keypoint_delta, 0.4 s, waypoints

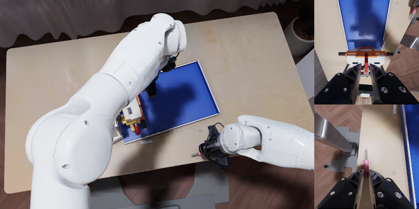R 184 968 143, -25 97 -7, -24 1 97, 12. L -61 761 309, -26 96 -9, 31 0 -95, 18. Camera 999, 0 95 32, 100 0 0

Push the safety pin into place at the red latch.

R500487502496501515502500491 L500500500501500496499500504
